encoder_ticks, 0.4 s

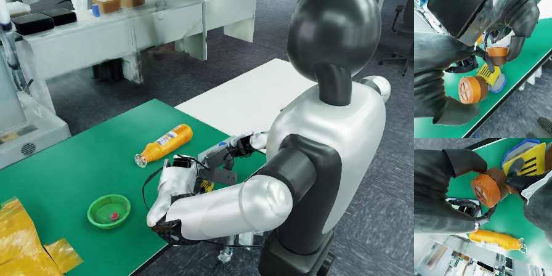R joints -34 -15 58 -81 19 13 31, 391 -44 75, -5 37 -93, 99 16 1, 57, tips 45 110 113, 39 158 138, 23 110 67, 1 114 69, -21 114 67. L joints -52 9 -70 -68 -45 -39 -18, 343 34 85, -24 0 -97, -67 73 17, 68, tips 68 -90 133, 74 -150 141, 47 -101 73, 25 -111 71, 5 -114 70. Camera -179 653 886, 53 -62 -58, -76 -65 0
1664,1875,2704,1127,2259,2194,2401,57,45,110,113,39,158,138,23,110,67,1,114,69,-21,114,67,1461,2155,1248,1269,1539,1601,1839,68,68,-90,133,74,-150,141,47,-101,73,25,-111,71,5,-114,70

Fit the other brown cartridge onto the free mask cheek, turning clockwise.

1668,1884,2700,1124,2247,2203,2426,68,42,102,119,39,158,138,23,110,67,1,114,69,-21,114,67,1464,2156,1246,1270,1539,1597,1842,67,68,-90,134,74,-150,141,47,-101,73,25,-111,71,5,-114,70
